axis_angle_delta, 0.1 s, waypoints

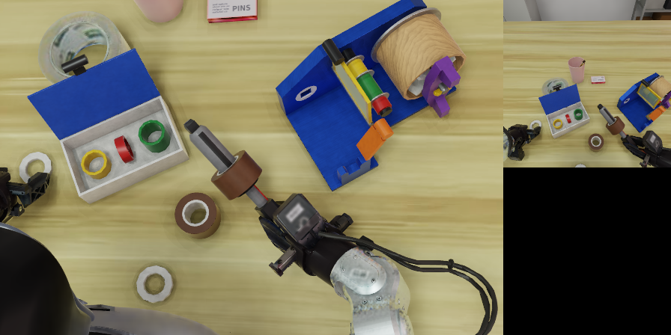R 202 -98 56, 55 68 -48, -75 66 6, 20. L 256 232 26, 61 -6 -79, -11 -99 -1, 56. Camera 1 -204 877, 30 15 -94, 6 -99 -14

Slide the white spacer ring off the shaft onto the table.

right position: 0.0 0.0 0.0; rotation: -0.72 0.61 -0.34 0.5; gripper: 0.0
left position: -0.6 -0.5 1.4; rotation: -0.95 -0.09 0.30 1.2; gripper: 5.6
